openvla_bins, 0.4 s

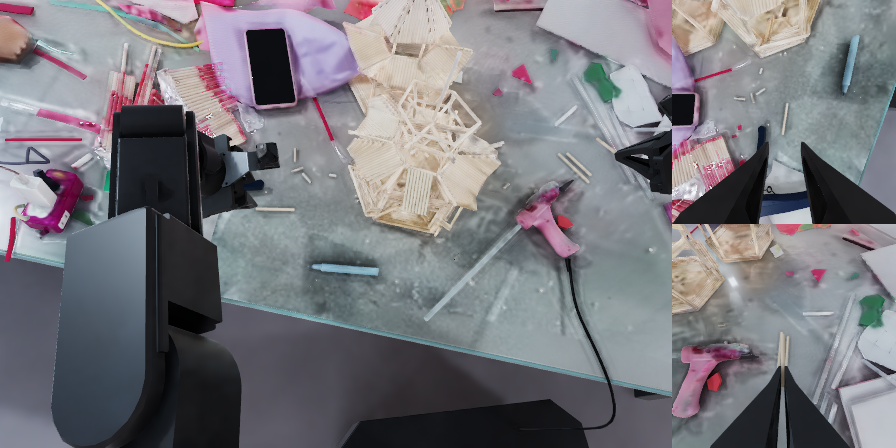R 470 -111 757, -47 -17 87, 76 -57 30, 3. L -130 -47 685, 40 18 90, 14 96 -26, 37. Camera 699, 5 -43 -90

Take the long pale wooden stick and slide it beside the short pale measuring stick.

124 130 172 124 130 134 0 126 131 155 115 128 131 96
